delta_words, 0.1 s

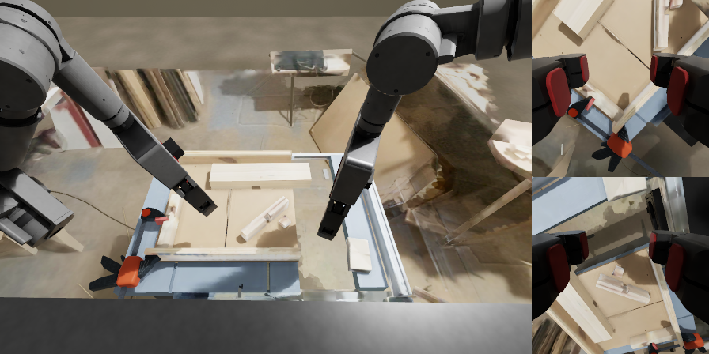R 172 579 340, -2 100 1, -40 0 -92, 106. L -187 551 385, 19 97 17, 63 1 -78, 106. Base. Camera 740, 0 78 62, 100 0 0

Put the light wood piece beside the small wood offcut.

R right 15 down 12 tipaway 1 ccw 2 tipright 1 open 1 L right 0 tipaway 0 open 1 B500500501
